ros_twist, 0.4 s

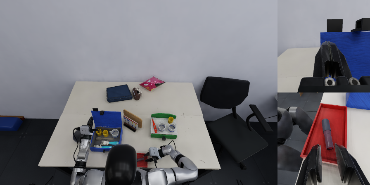R 157 -108 39, -12 86 -50, 99 15 3, 25. L 355 246 206, 96 -8 27, -9 -100 1, 0. Camera -116 -47 1008, 66 -2 -75, -1 -100 1

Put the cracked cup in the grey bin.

right_twist: {linear: {x: 0.032, y: -0.082, z: 0.041}, angular: {x: 0.27, y: -0.47, z: -1.14}}
right_gripper: {position: 0.062}
left_twist: {linear: {x: -0.093, y: 0.158, z: -0.060}, angular: {x: 0.00, y: 0.00, z: 0.00}}
left_gripper: {position: 0.000}
